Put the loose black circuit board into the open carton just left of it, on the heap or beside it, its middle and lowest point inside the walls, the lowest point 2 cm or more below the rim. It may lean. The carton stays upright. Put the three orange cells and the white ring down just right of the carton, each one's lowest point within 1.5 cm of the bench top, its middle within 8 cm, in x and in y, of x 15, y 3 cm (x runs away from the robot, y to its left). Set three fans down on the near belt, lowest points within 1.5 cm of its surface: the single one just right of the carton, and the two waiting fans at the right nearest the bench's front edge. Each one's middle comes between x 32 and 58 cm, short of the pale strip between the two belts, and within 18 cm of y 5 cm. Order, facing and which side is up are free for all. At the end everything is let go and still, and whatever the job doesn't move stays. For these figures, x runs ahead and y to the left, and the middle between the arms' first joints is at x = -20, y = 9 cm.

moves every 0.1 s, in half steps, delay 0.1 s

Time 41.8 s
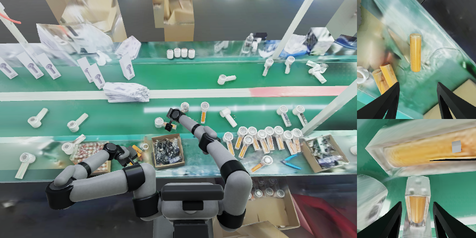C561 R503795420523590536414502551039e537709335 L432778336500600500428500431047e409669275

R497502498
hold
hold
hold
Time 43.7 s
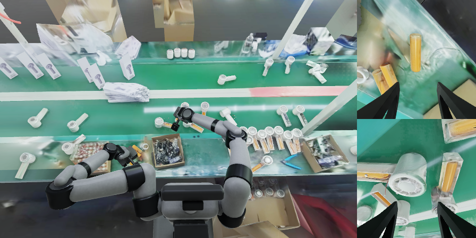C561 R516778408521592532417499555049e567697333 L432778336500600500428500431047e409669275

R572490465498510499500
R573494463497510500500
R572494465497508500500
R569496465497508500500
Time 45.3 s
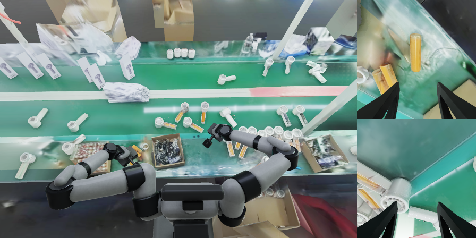C561 R566778375521596521429500570049e602679306 L432778336500600500428500431047e409669275

R564496462497506500500
R562496461497506500500
R561494462499506502500
R562494461498506503500
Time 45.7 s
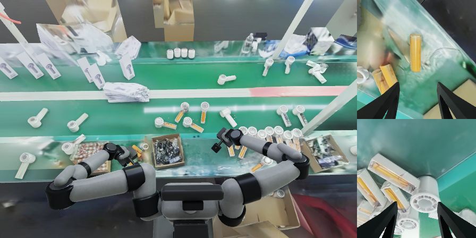C561 R578778366520596518432501573049e606675296 L432778336500600500428500431047e409669275

R563496459498506503500
R562496461499506502500
R562496461499506502500
R561496462499506502500
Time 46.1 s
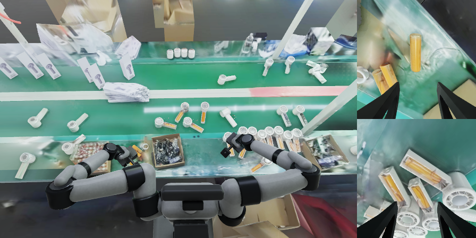C561 R590778357519597515435501576049e609672287 L432778336500600500428500431047e409669275

R564496462499506502500
R567496461499506502500
R573496463498506499500
R573496463498506499500
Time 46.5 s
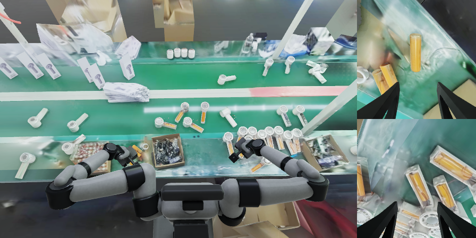C561 R601778349517598512439500579049e610669278 L432778336500600500428500431047e409669275

R568496463500506500500
R569496461500506500500
R565496463497506500500
R545496478
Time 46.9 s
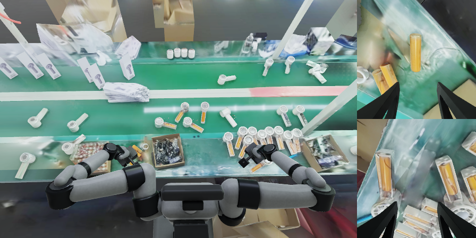C561 R613777341515598510442500582049e610667272 L432778336500600500428500431047e409669275

R536498484
R532498483500500500500
R537500479
R534500483498502499500
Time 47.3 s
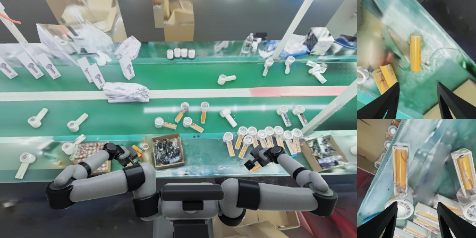C561 R619777338515598511443500582049e610667269 L432778336500600500428500431047e409669275

R525500486
R521500488498502499500
R520500489
R517502490
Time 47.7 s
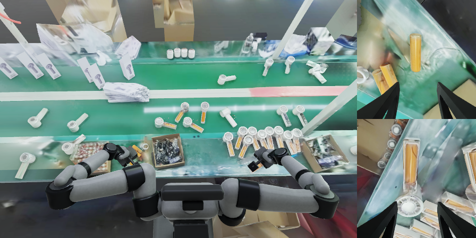C561 R622777336515598510445500583050e610666267 L432778336500600500428500431047e409669275

R517502490
R517502490
R518502488498500499500
R513502492
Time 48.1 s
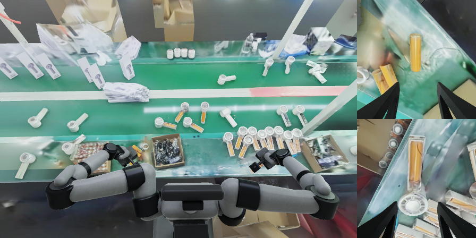C561 R624777335515598510445500583050e610666267 L432778336500600500428500431047e409669275

R509502494
R507502497
R507502497
R507502497
R505502496
R505502496
R504500498
R504500498
R504500498
R506500499
R504500498
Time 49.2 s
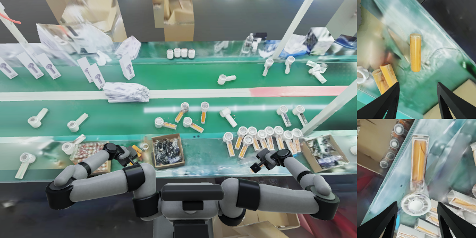C561 R624777334515598509445500583050e610666267 L432778336500600500428500431047e409669275

R504500501
R503500500
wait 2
R507530505500506500500
R509558509500512500500
R504578508498510499500
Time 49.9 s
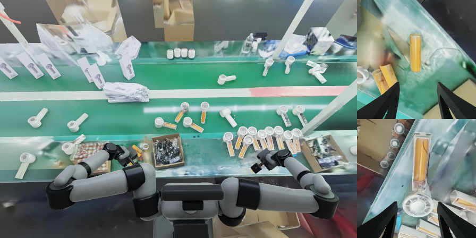C561 R627782334516598509448501586050e610668270 L432778336500600500428500431047e409669275

R492580504
R493558500
R497546498
R500540503
